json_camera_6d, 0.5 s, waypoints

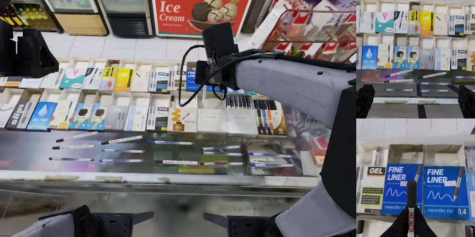R 95 -144 586, -7 -19 98, 99 7 8, 8. L -261 -92 301, 1 -4 100, 100 1 -1, 94. Camera 558, 0 -45 -89
{"right": {"position": [0.095, -0.144, 0.586], "rotation": [0.084, -0.979, -0.186, 0.994, 0.070, 0.081], "gripper": 0.008}, "left": {"position": [-0.261, -0.092, 0.301], "rotation": [0.014, -0.999, -0.039, 1.000, 0.014, -0.009], "gripper": 0.094}}

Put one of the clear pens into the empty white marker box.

{"right": {"position": [0.092, -0.135, 0.612], "rotation": [0.060, -0.983, -0.176, 0.995, 0.045, 0.087], "gripper": 0.003}, "left": {"position": [-0.261, -0.092, 0.301], "rotation": [0.014, -0.999, -0.039, 1.000, 0.014, -0.009], "gripper": 0.094}}
